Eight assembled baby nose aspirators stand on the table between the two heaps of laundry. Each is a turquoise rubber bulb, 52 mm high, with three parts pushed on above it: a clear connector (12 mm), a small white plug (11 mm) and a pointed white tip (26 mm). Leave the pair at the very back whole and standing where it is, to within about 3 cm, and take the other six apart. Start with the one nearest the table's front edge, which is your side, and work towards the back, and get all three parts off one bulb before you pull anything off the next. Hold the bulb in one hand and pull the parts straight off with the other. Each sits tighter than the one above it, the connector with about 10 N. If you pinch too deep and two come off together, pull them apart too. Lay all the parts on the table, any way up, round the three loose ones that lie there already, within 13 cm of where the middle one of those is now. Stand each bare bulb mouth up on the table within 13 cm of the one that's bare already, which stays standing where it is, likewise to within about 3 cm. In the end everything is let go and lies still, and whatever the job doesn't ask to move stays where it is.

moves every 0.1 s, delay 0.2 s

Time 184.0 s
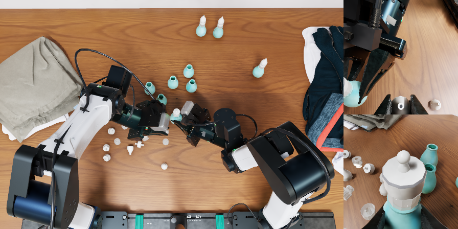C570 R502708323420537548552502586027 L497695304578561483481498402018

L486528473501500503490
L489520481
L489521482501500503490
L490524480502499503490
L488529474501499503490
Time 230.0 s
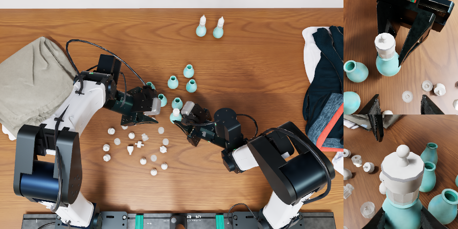C570 R502708323420537547552502586027 L492697322577563491488501401038

L522495500499504494500
L524495499499504494500
L522496500499503495500
L515496500499502495500
L513498499498501496500
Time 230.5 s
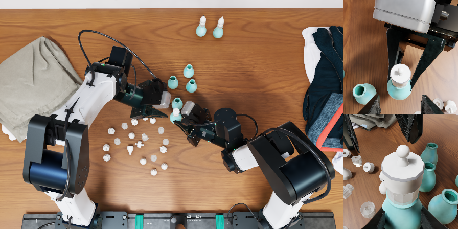C570 R502708323420537547552502586027 L499695323579560488483502402038

L513498498499501497500
L514498497499501497500
L514499496
L513499496
L512499495
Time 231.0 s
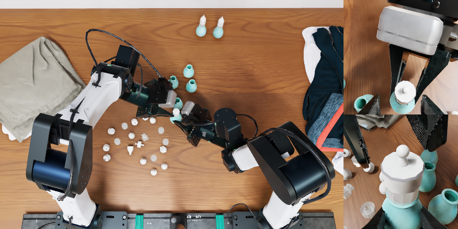C570 R502708323420537547552502586027 L503695324580559488482503402038

L509500494498501498500
L506500494
L505500495
L504500495
L504500495
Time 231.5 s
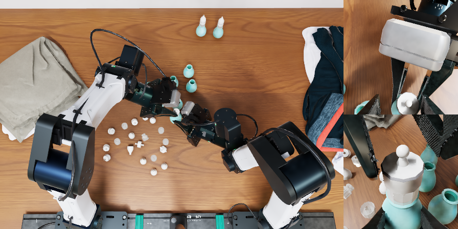C570 R502708323420537547552502586027 L505695324580559487483502402038

L504500495
L504500495
L502501495
L500502496
L499502497
hold
